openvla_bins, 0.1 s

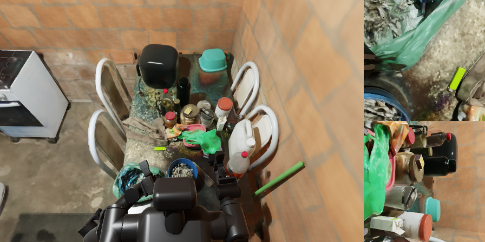R 181 164 1273, -17 -67 72, 99 -13 11, 107. L -153 352 1243, 6 13 99, 90 -44 1, 8. Camera 1379, 2 -55 -84

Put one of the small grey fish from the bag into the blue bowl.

128 128 128 128 128 128 255 139 124 129 128 135 129 14
